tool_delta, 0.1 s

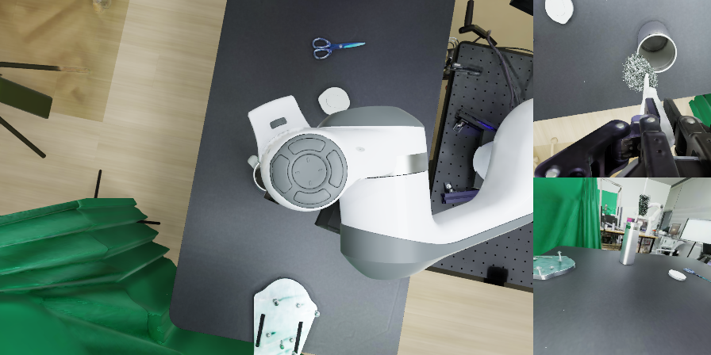R 32 726 62, -1 99 11, -42 9 -90, 12. Camera 1257, 0 100 5, 100 0 0

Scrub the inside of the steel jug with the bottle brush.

R496493488516491500488
